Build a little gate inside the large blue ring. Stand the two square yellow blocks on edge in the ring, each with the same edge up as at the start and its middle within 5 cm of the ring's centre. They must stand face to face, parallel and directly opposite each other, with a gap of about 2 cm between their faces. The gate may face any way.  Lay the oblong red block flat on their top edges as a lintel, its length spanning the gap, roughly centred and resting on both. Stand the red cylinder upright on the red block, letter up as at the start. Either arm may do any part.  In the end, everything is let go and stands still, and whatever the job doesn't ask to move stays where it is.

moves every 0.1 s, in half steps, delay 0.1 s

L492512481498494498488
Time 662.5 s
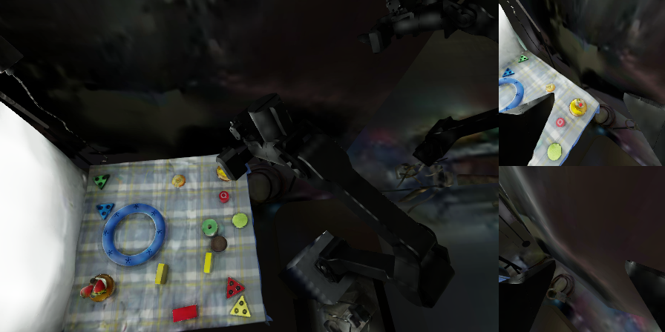C565 R585637419447564556571499570086 L495640332448567553571500570087

L486524463496488496488
L478542434493480493500
L472554416491474489500
L464562401491470487500
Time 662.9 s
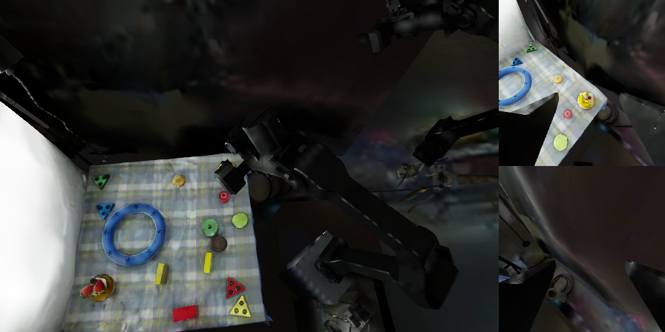C565 R585637419447564556571499570086 L492646322445570545564500577075

L466564399491470485500
L464566395491468485500
L464564397491468485500
L464564397492468485500
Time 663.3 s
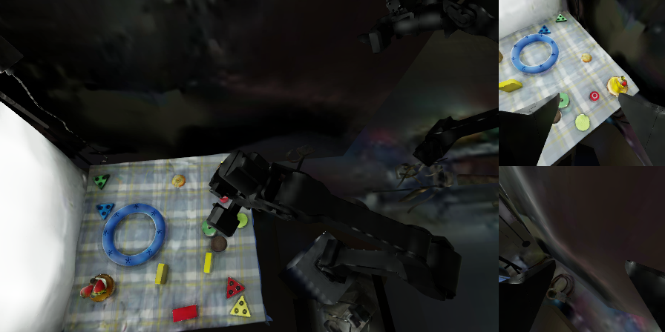C565 R585637419447564556571499570086 L485659302445578528545499589073

L464564397494468484500
L464564397494468484500
L464564395494468484500
L469564405496470484500
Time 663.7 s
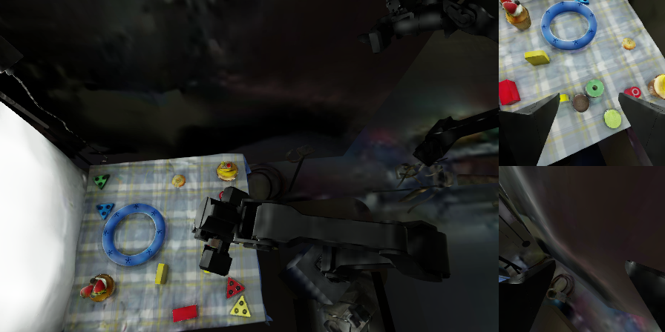C565 R585637419447564556571499570086 L478671281449585513523499597073

L472566416499472486500
L483556447499480488500
L491548471499486492500
L495526492500494496500
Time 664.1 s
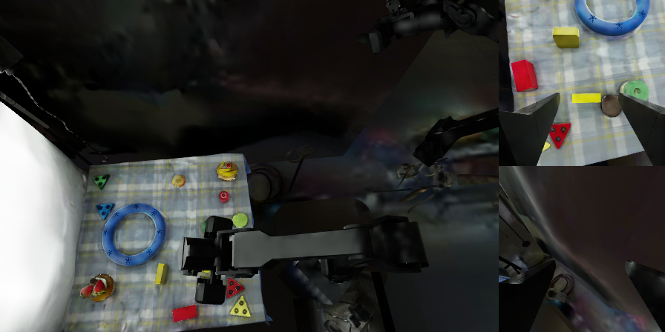C565 R585637419447564556571499570086 L474683267456590504507499600073

L500510496
hold
hold
L500516500500500504500
L500532500501500508500
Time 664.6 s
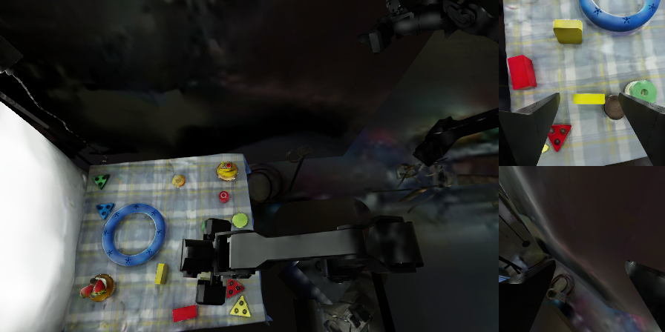C565 R585637419447564556571499570086 L473686266457590503505499600073

L500548502501500506500
L498550502
L500542502
L500530500
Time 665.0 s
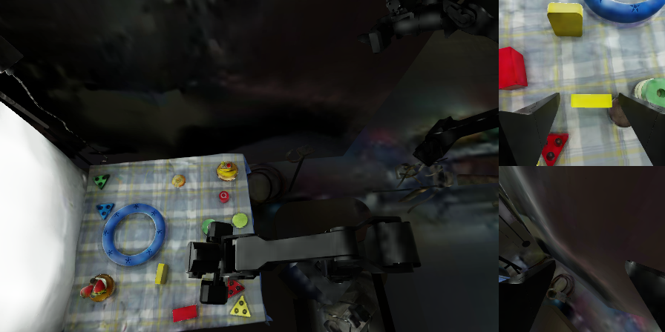C565 R585637419447564556571499570086 L474695267454589503505499600073

L500514500500500502466
L500506500500500500466
L500500500500500500479
L500498500500500500494
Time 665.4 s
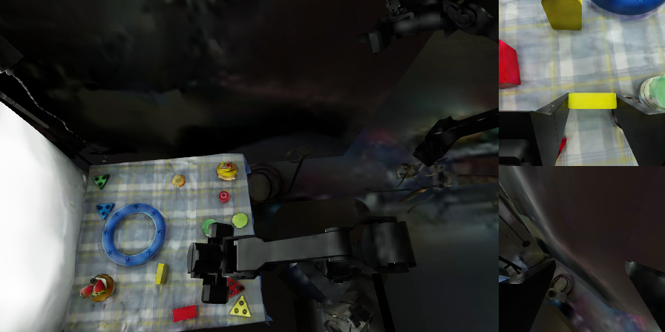C565 R585637419447564556571499570086 L474698267453588503505499600046

L500500500500500500494
L500500500500500500494
L500500500500500500504
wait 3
L496476500
L492450503
L449440517
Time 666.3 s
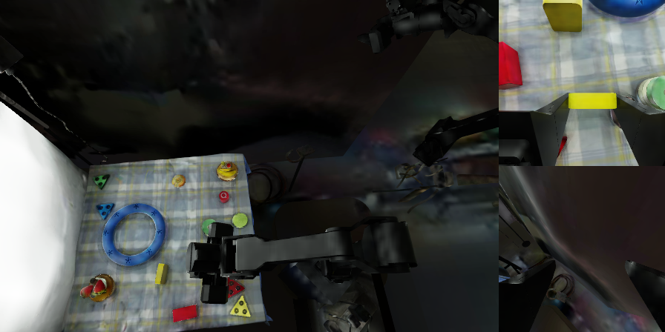C565 R585637419447564556571499570086 L473695267454589503505499600046

L411448531500502502500
L383464541
L376478544500504502500
L372484544
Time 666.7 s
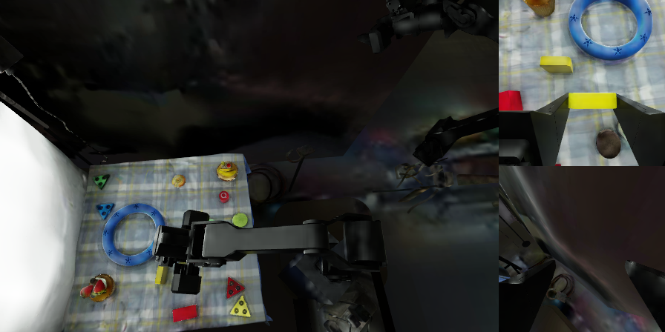C565 R585637419447564556571499570086 L455686273453588503506499600046

L370484545
L370484545500504500500
L370486547
L381506540500504502500
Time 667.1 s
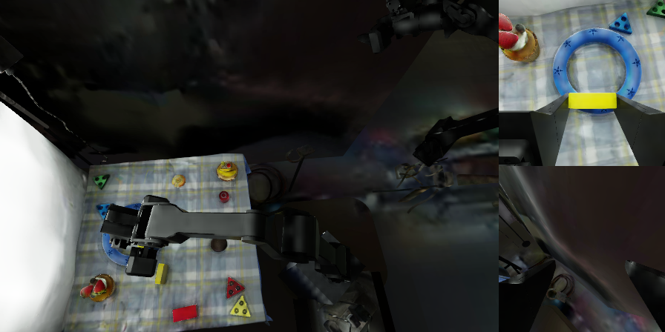C565 R585637419447564556571499570086 L429685282453588504508499600046

L395524536
L440544522
L477550508
L494530503
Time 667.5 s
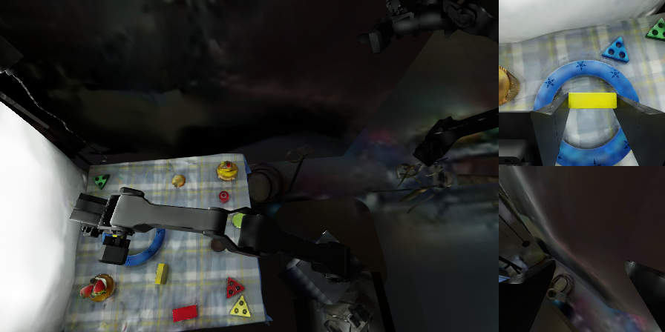C565 R585637419447564556571499570086 L413691288453588505510500600046

L498510500
hold
hold
hold
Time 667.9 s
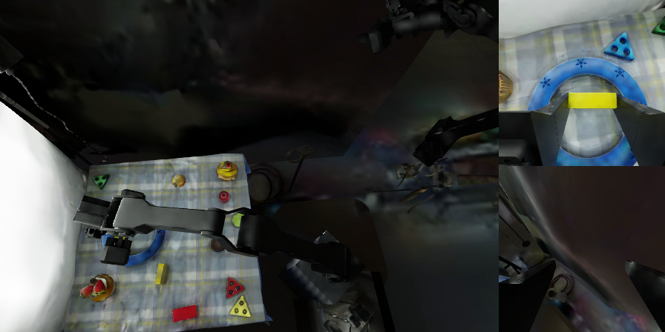C565 R585637419447564556571499570086 L412694288453588505510500600046

hold
L498504500
L498506500
L500510500
L502510500
L500508500
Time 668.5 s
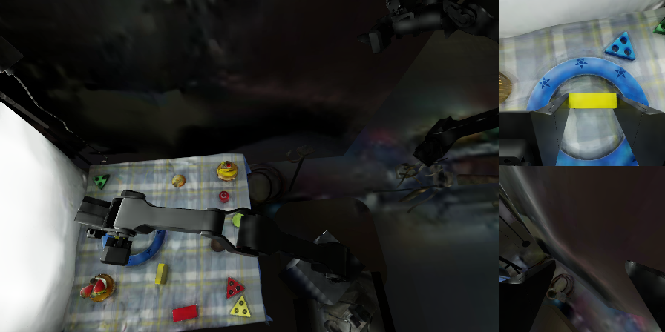C565 R585637419447564556571499570086 L412695288453588505510500600046

L500508500
L500510500
L500510500
L500508500
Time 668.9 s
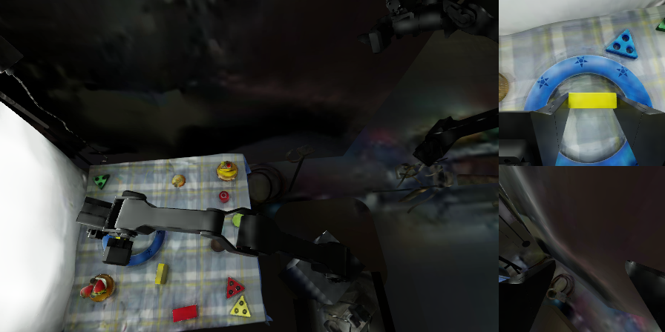C565 R585637419447564556571499570086 L412696288453588505510500600046

L500510500
L502510500
L500510500
L500510500
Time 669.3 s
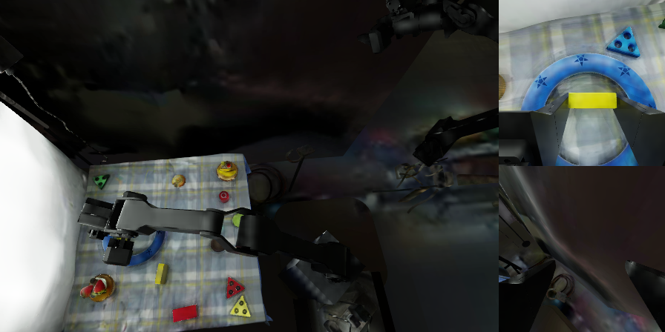C565 R585637419447564556571499570086 L412698288453588505510500600046

L500506500
L502510500
L500500500
L500500500
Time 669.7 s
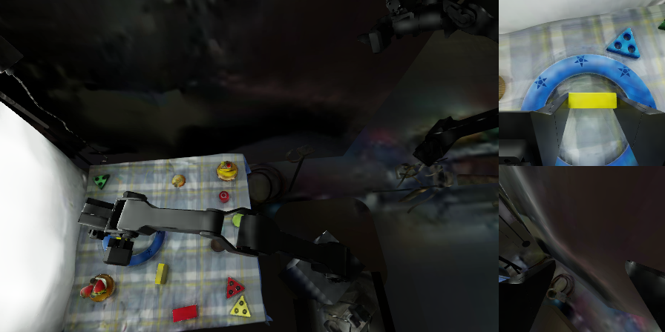C565 R585637419447564556571499570086 L412698288452588505510500600046

hold
hold
hold
L500502500500500502519
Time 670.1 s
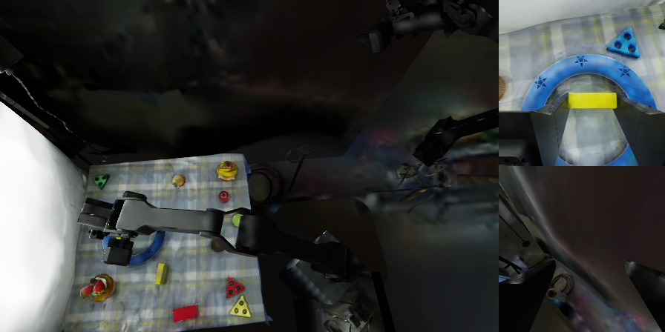C565 R585637419447564556571499570086 L412698288453588505510500600046

L500502500500500502519
L502504500500500500512
hold
hold
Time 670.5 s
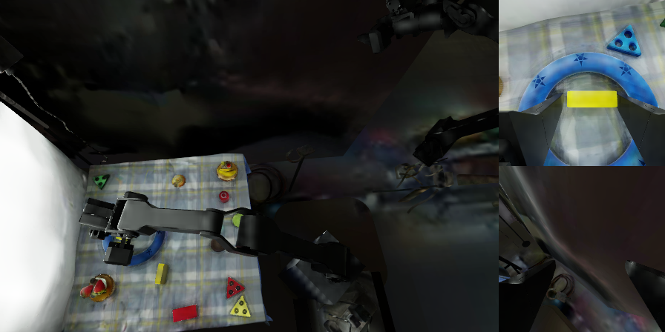C565 R585637419447564556571499570086 L412699288453588505510500600063

hold
hold
hold
L502478500
L502456500
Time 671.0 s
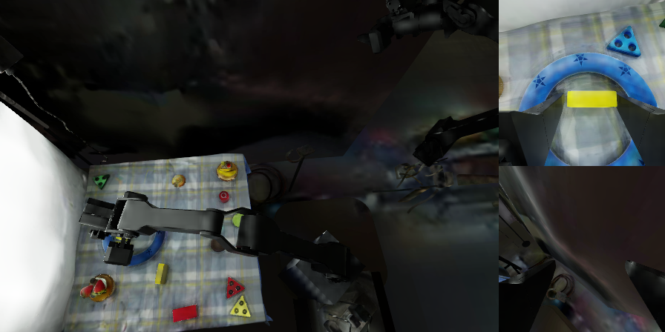C565 R585637419447564556571499570086 L412698288453588505510500600062

L507422493
L515402489500500504500
L548438455500500500500
L576482430499500492500
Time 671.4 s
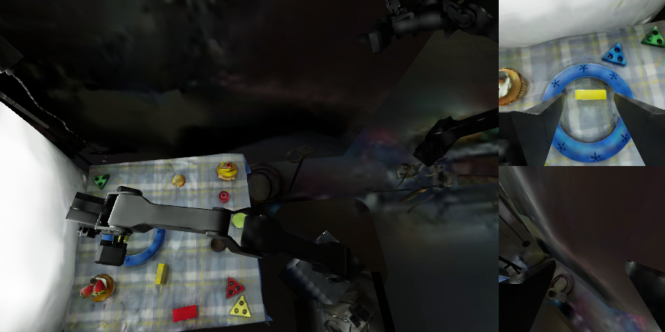C565 R585637419447564556571499570086 L414683286451587505509500600062

L592514413497500490512
L592518415497500492512
L585514424500500496505
L579512426
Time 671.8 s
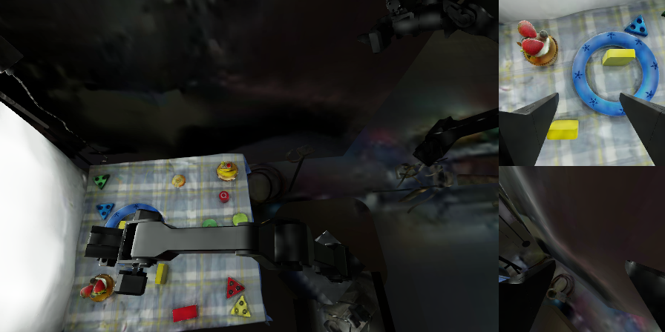C565 R585637419447564556571499570086 L432683269456590504509500600075

L557514446500500498500
L539516464
L517510486
L506502497
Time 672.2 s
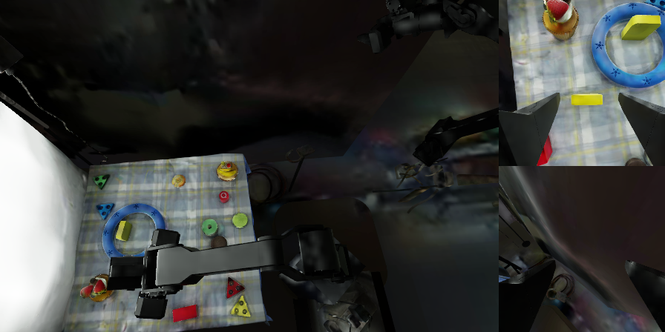C565 R585637419447564556571499570086 L442686260458590504508499600073

hold
hold
hold
hold
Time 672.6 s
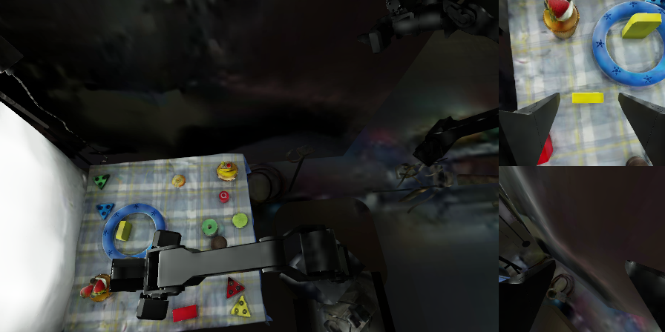C565 R585637419447564556571499570086 L443686260457590504509499600073

hold
L498518498
L498536498500498498500
L500550498
L500556500
L500546500
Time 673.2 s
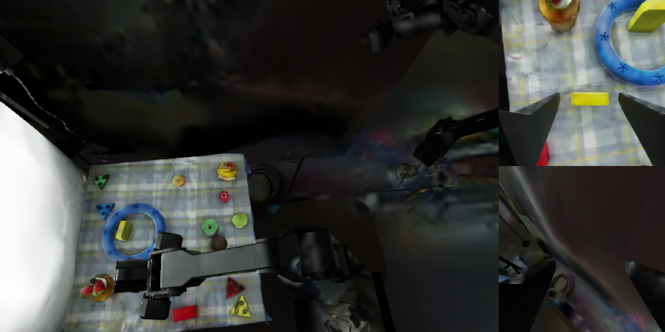C565 R585637419447564556571499570086 L443692259458591504508499600073

L500532500
L500516500500500500466
L500506500500500500466
L502502500500500500479
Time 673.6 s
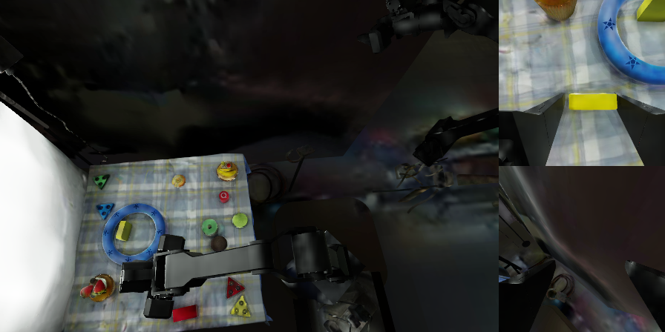C565 R585637419447564556571499570086 L443698259458590504508499600054

L500500500500500500493
L500502500500500500493
L500502500500500500493
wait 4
L500474502
L500448502
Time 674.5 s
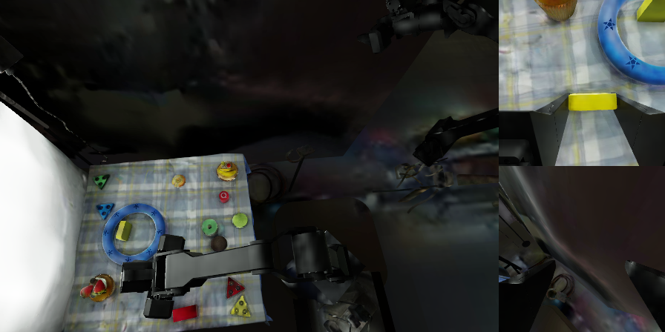C565 R585637419447564556571499570086 L443698259458591504508499600047

L475430533
L448428567500504502490
L427454595
L418484604500506500490
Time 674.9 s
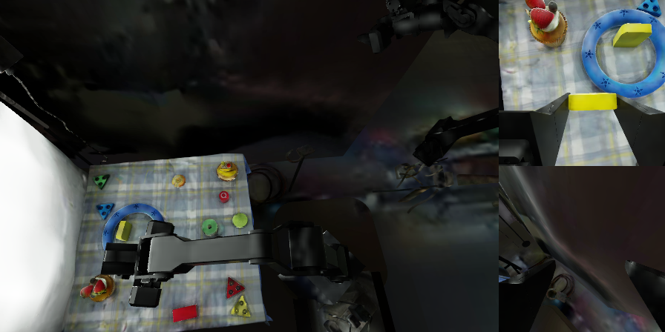C565 R585637419447564556571499570086 L436686268458590505510499600047

L421516598500504500504
L430534589500504500500
L458544548
L482548518500500502490
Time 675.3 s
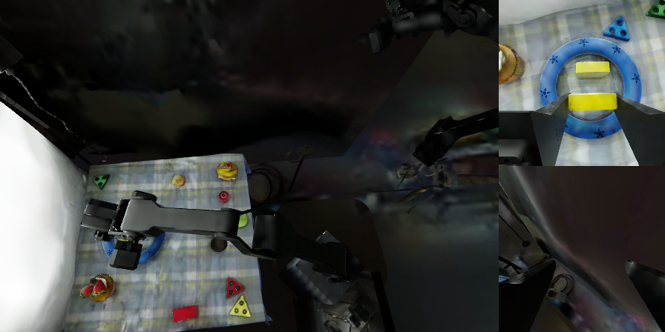C565 R585637419447564556571499570086 L422690286459591506513500599046

L496528500
L498510500500500500504
L498496502
L498494502
